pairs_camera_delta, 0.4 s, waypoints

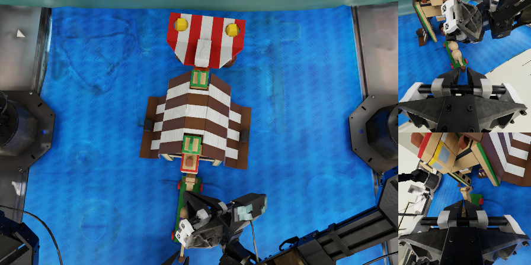R -22 142 604, -60 -55 58, 73 -9 67, 0. L -41 277 592, 44 -63 64, 86 50 -10, 14. Camera 678, 0 -20 -98

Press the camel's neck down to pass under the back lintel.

R: position x=+0 y=-2 z=+4 rotation rx=+0.2 ry=+0.6 rz=+0.2 | L: position x=+0 y=+0 z=+0 rotation rx=+0.0 ry=+0.0 rz=+0.1 grip=-14
